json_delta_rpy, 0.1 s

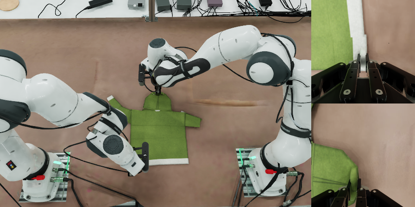R 384 -22 40, -12 0 -99, 99 -2 -12, 14. L -2 99 24, 0 -15 -99, -100 2 0, 12. Camera -233 20 1125, 45 -2 -89, -3 -100 1

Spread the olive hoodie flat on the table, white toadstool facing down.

{"right": {"position": {"x": 14.0, "y": 0.0, "z": 2.2}, "grip": 0.00}, "left": {"position": {"x": 0.2, "y": -0.4, "z": 0.2}, "grip": 0.00}}
